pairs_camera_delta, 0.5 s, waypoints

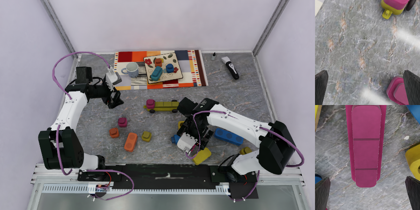R 177 135 903, -6 61 79, -83 -48 30, 77. L -186 -44 940, 72 -8 69, 50 75 -43, 75. Camera 951, -3 -49 -87

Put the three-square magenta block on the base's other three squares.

R: position x=+2 y=+36 z=+59 rotation rx=+0.3 ry=-0.7 rz=+0.2 grip=-10 | L: position x=+0 y=+0 z=+0 rotation rx=+0.0 ry=+0.1 rz=+0.0 grip=+1
